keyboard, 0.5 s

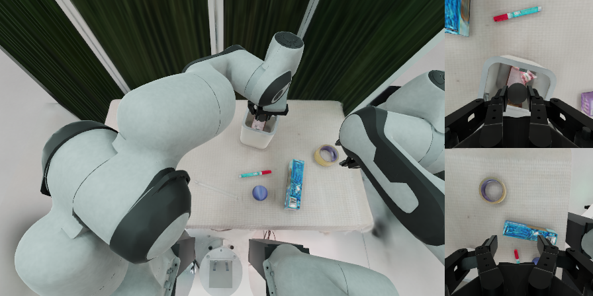R 383 594 232, 0 100 0, -3 0 -100, 60. L 155 656 406, 0 100 -1, -100 0 5, 27. Camera 873, 0 92 39, 100 0 0

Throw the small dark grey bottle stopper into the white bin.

L> f27 x27
